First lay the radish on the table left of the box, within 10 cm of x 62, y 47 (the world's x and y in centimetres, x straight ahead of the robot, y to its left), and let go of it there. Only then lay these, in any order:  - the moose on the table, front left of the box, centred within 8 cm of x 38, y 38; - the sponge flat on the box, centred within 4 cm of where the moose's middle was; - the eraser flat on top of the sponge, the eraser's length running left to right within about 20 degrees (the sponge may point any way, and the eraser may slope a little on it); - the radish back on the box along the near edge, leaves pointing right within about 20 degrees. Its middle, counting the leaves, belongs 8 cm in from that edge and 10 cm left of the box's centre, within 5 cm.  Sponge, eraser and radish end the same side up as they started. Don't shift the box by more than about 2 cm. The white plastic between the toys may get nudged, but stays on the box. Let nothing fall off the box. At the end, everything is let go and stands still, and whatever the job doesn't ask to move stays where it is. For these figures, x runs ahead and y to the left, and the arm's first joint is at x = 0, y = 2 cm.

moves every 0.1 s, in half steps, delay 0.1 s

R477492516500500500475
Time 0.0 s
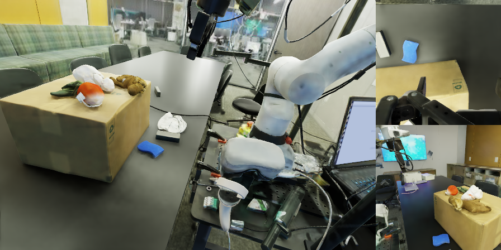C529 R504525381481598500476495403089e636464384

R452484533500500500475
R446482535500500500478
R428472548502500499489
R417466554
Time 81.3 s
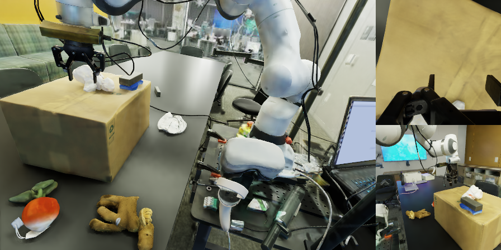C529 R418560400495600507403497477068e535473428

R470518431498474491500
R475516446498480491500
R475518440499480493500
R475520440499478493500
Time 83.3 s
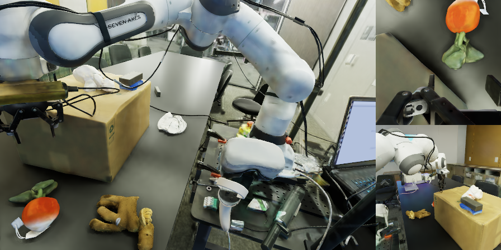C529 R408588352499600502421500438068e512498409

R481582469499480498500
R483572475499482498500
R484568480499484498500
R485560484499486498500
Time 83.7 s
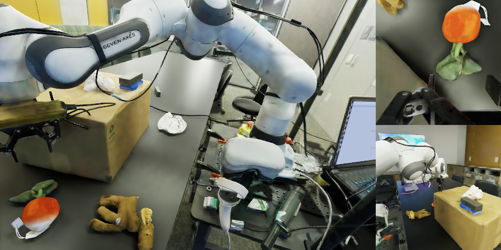C529 R407599347499600501426500433068e509505405

R484552490499488498500
R485546494499490498500
R486540496499490498500
R486534498500492500500
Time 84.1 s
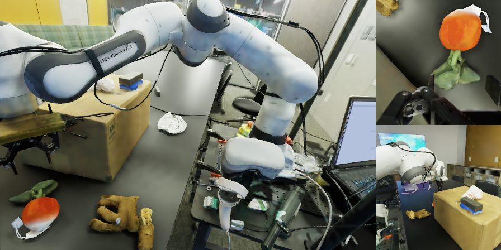C529 R407606344500600500428500430068e507510403

R486530498500492500500
R487528500500492500500
R489526499502492499500
R489528499502492499500
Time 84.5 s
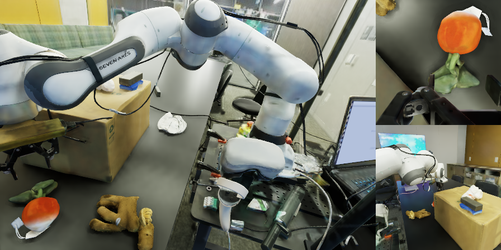C529 R407609343500600499430500429068e507512402

R488524502502492499500
R488518504502494499500
R489514506
R489510509
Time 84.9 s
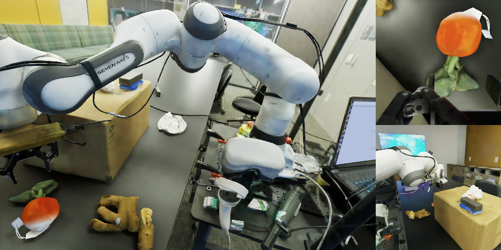C529 R406611342500600499431500428068e506514401

R492508509
R492508509
R493508508
R497508505
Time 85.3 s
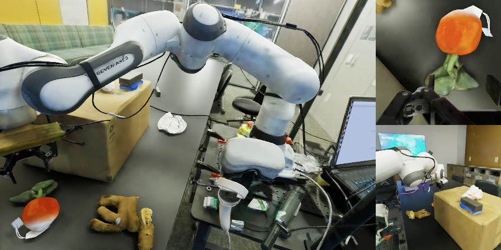C529 R405612342500600500431500427068e506515400

R500504503
hold
R504498502
R505496503
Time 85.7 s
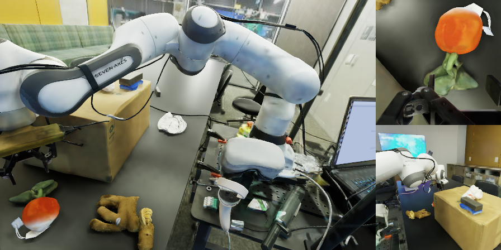C529 R405613342500600499432500427068e506516400

R504496502
R504496502
R503496500
R503496500
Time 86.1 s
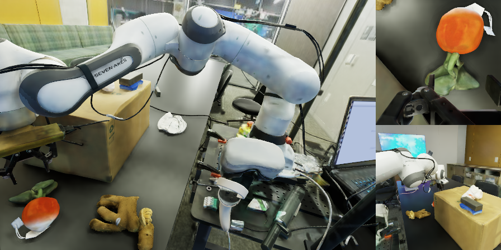C529 R405613343501600500432501427068e506516400

R503496500
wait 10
R504532502500504500500
R505562503500508500500
R504566505498510501500
R500586500497510503500
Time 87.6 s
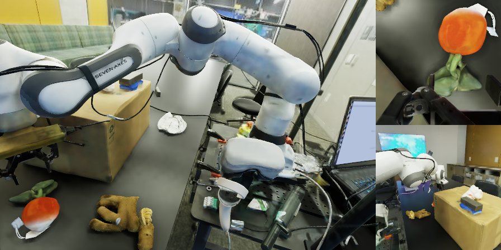C529 R406613343501600501432502427068e506516400

R492598493497508505500
R490592490497508505500
R487588487497506505500
R483580485495506507500
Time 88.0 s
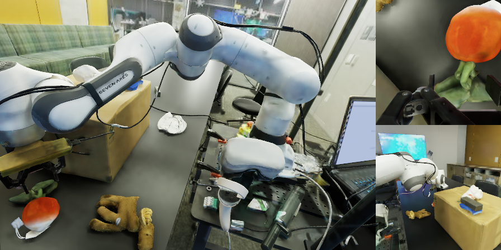C529 R408626345503600502430503428068e506521400

R477566485495506507500
R476556486495506507500
R474546487497506505500
R474538487498504507500
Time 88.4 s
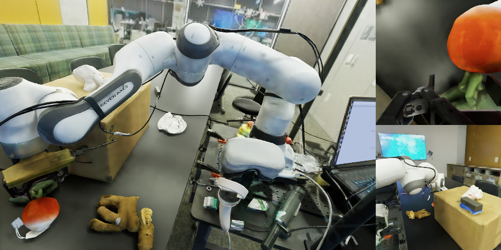C529 R409633345503600501430503429068e505526399

R477530488498504507500
R477524488498502507500
R478520489497504505500
R480520491497504505500
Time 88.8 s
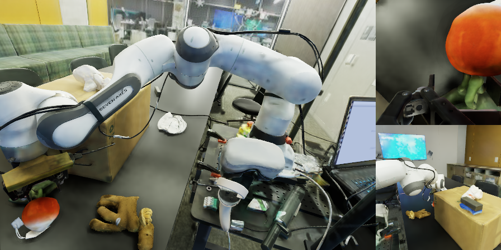C529 R408635344503600502430503429068e505528398

R480520491497502505460
R482520491497502505460
R484520490497502505460
R489514493498502504460
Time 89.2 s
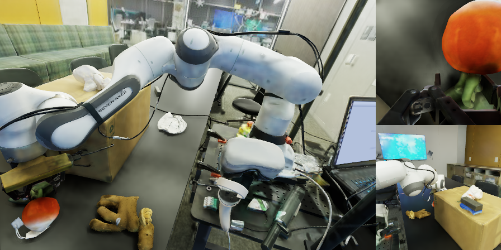C529 R407636344502600501429502430050e505529397

R493508495498500501460
R497500500498500501465
R498500501500500500471
R501500502500500500471
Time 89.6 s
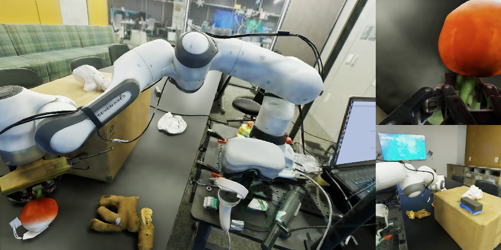C529 R406638343500600500428500430029e505531395

R501500502500500500471
R503498500
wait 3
R503480500
R503458500
R504430502
R506402501
R510414502
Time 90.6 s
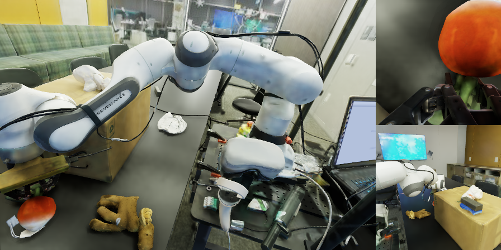C529 R404635343499600500428499430029e505529396

R518436506
R528462509502500493490
R531480506501502492490
R531486503501502492490
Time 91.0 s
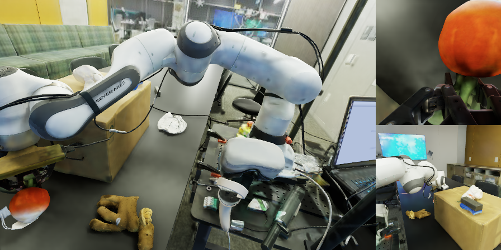C529 R402627343496600500429497429029e505525397

R527484504501502492490
R521482504502502493490
R514482504
R507488502
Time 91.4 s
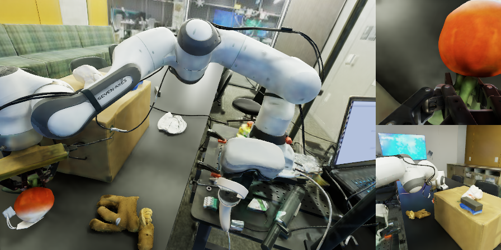C529 R405626343499600500429500430029e505523399

R503494500
hold
R499506498
R497506500
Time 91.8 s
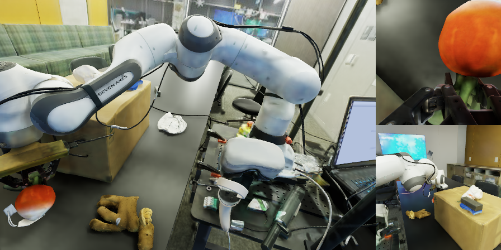C529 R406624343500600501429501430029e506521399

R497506500
R496504501
R496504501
R497504500
R496504498
R496504498
R496504498
R496504498
R496504498
R494502499
R494502499
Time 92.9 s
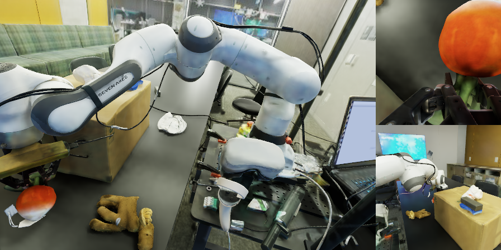C529 R406625343501600501429501430029e505522399

R494500499
R496500498
R495500497
R497500497
R497500497
R497500497
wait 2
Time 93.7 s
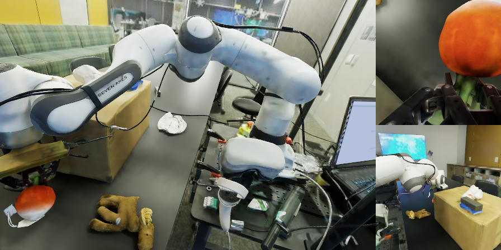C529 R406625343500600501429501430029e505522399

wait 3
R498470501
R498440501
R495396504
R496356508
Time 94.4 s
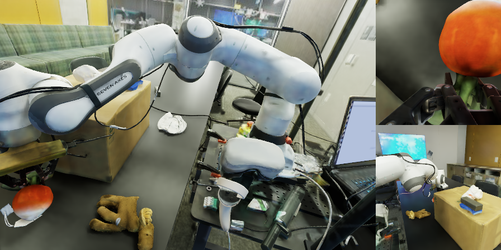C529 R404622343499600500428499430029e506521399

R498332517
R500322523502498493490
R500326528502498493490
R499334531502498493490
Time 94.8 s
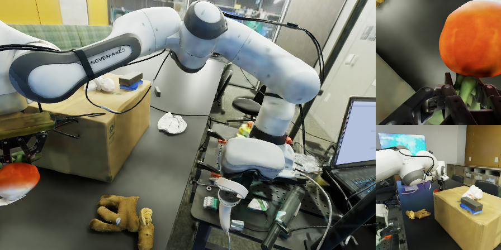C529 R400601343497600499428497431029e507513399

R501342543502498493490
R501348553502498493490
R508358573501498492490
R514366591501498492490
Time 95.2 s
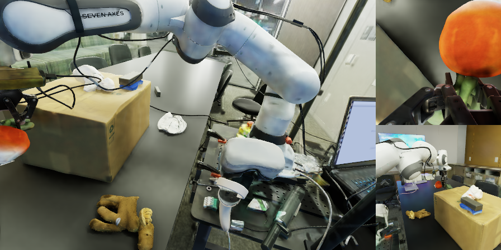C529 R397578348497600500428498431029e509505398

R528392598499508493490
R538416598499520493490
R546440586499524493490
R562458581501534492490
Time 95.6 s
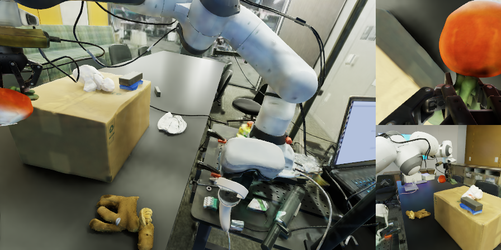C529 R396562361497600498424496435029e511498403

R575466578504542492490
R570476559505534493490
R576478559505538493490
R580480561505544496490
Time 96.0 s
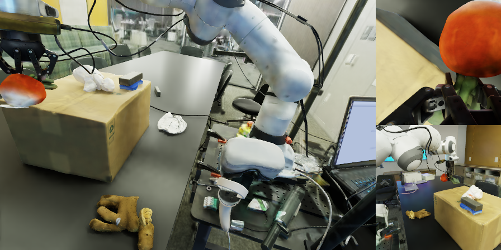C529 R400557372499600498414498449029e515492412

R587484566505552496490
R593486574505556496490
R600490579505556496490
R604494578506558498490
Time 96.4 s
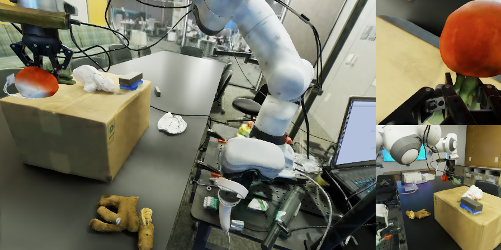C529 R407554381499600497405498470029e522484420

R608500577506556498490
R610506576507556497490e603416543
R594508556507542497490e582434529
R592518554507540497490
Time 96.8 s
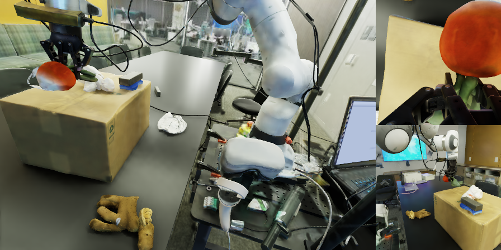C529 R415553391499600497400498493029e531476428

R592526554506540498490
R587528551505538496490
R583542549505528496490
R575550542506518498490
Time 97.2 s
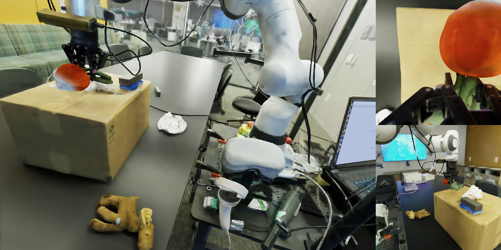C529 R424556400499600498401499513029e540471432

R566554531506512498490
R558544520504508499490
R547538514504506499490
R536534510506506498490
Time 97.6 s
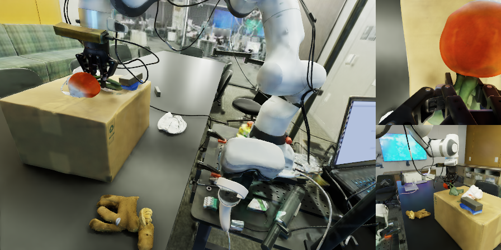C529 R430563404499600497401500517029e544469435

R532530508506506498490
R528528509507506499490
R523528510507504499490
R522528511507504499490
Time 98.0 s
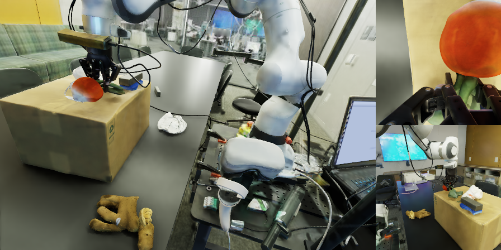C529 R431566404500600497402500518029e545469435

R520528509507504499490
R519526508507504499490
R517526505507504499490
R515522503507504499490
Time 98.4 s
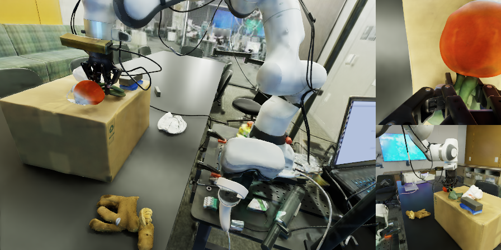C529 R432569405500600498402500518029e545469436

R515518503504504499490
R515514503
R515512503
R515512503504504499530
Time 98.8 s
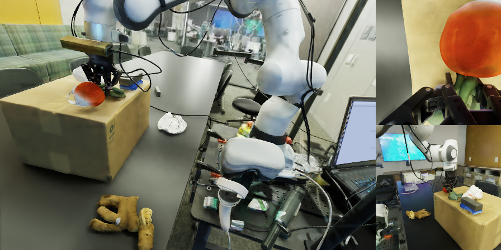C529 R432570405500600498402500518029e545469435

R515510503504504499529
R515510503504502499529
R511506504504502499521
R509502505503502500512
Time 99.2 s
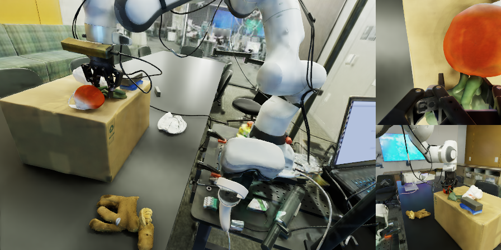C529 R433571404500600499402500519051e545469435

R505498506
R503494507
R502494506
R503496503
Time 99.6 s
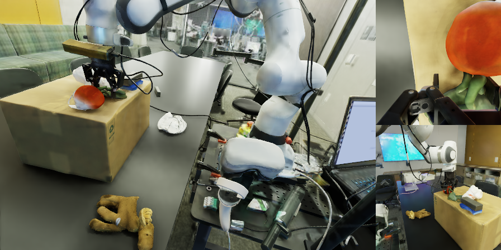C529 R434571405500600500402500520058e545469435

hold
hold
hold
hold
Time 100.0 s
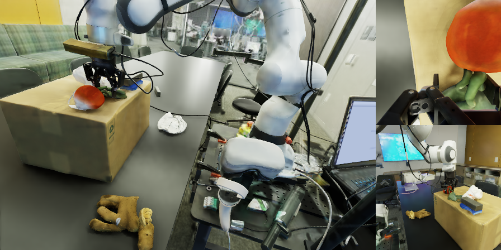C529 R434571405500600500402500520058e546468435

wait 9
R499472498
R499444498
R498404501
R502374506
R504376512505496496500
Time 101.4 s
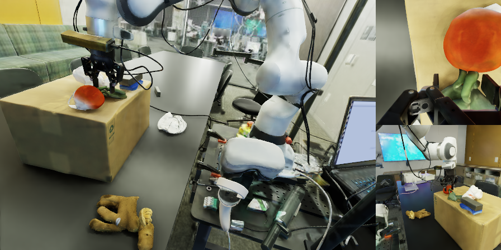C529 R433564404498600497402499521058e548467435

R507388512507496497500
R508420514508496494531
R510444512506496495531
R510466512505496493527
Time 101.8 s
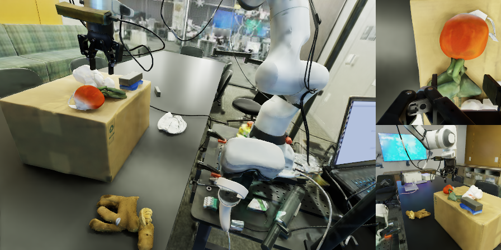C529 R433549404497600498402498521066e551463432

R510480512503496495518
R508486514503498495509
R508488514503498495500
R510488512503498495500
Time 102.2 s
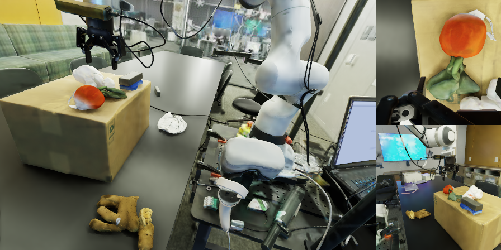C529 R433547404497600499402498521089e552462431

R509488511503498495500
R508488509503498495500
R503490507
R500494503
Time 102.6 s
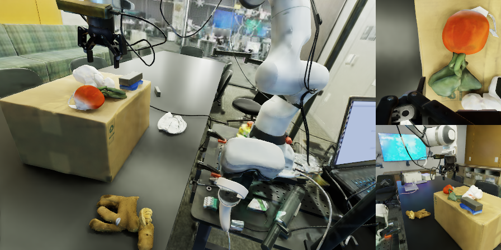C529 R434546405499600499402499520089e552462430

hold
R497502497
R497504497
R497504497
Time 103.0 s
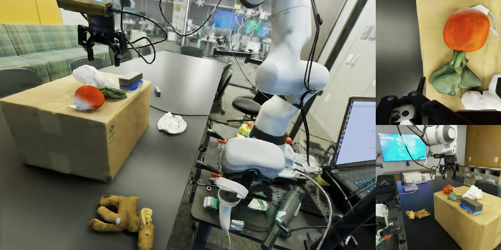C529 R434545405500600500402500520089e552462430

R497504500
R497504503
R497502503
hold
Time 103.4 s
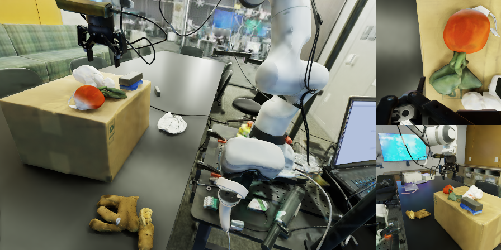C529 R434546405500600500402500520089e551462430

hold
hold
hold
hold
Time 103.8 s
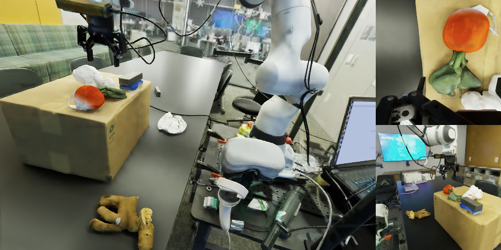C529 R434546405500600500402500520089e551462430

hold
hold
hold
hold
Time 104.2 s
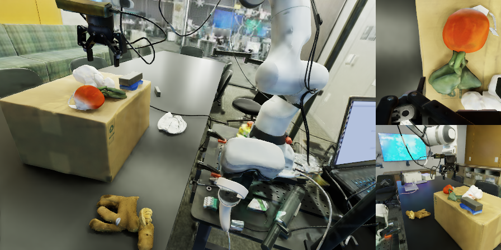C529 R434546405500600500402500520089e551462430

hold
hold
hold
hold
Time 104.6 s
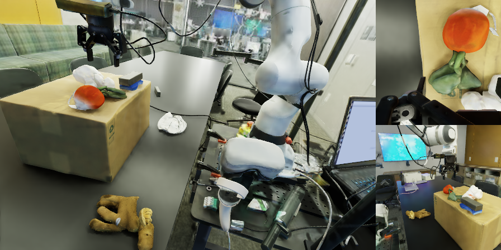C529 R434546405500600500402500520089e551462430

done
